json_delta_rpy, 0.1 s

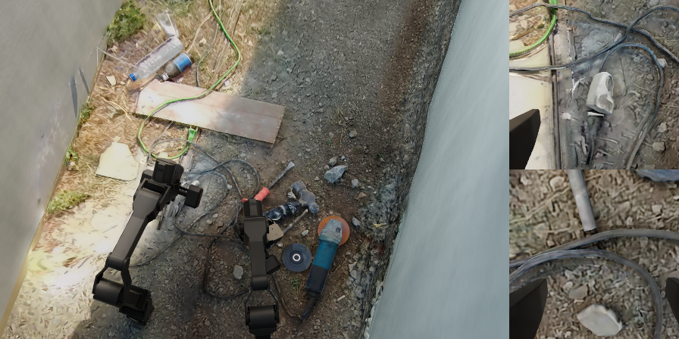R 306 -51 88, 2 -6 -100, -56 -83 4, 70. L 372 246 203, 58 4 -82, 8 -100 0, 85. Camera -123 -238 1764, 37 17 -91, 42 -91 0

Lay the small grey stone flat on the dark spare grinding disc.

{"right": {"position": {"x": -7.9, "y": 5.7, "z": 1.5}, "rotation": {"roll": 0.5, "pitch": 0.1, "yaw": 7.7}, "grip": 0.79}, "left": {"grip": 1.00}}
